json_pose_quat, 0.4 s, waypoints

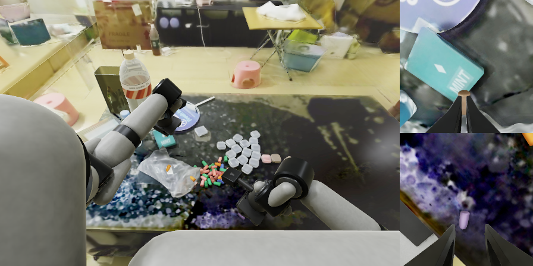R 305 -74 46, 17 19 -97, 76 -65 1, 31. L 582 182 74, 25 2 -97, -50 -85 -14, 4. Base. Camera 64 59 611, 70 0 -72, 0 -100 0
{"right": {"position": [0.305, -0.074, 0.046], "rotation": [0.050, -0.900, -0.416, -0.120], "gripper": 0.031}, "left": {"position": [0.582, 0.182, 0.074], "rotation": [0.042, -0.955, 0.267, -0.119], "gripper": 0.004}, "base": [0.000, 0.000, 0.000]}

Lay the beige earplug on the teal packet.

{"right": {"position": [0.306, -0.074, 0.046], "gripper": 0.032}, "left": {"position": [0.601, 0.189, 0.070], "rotation": [0.057, -0.970, 0.204, -0.118]}}
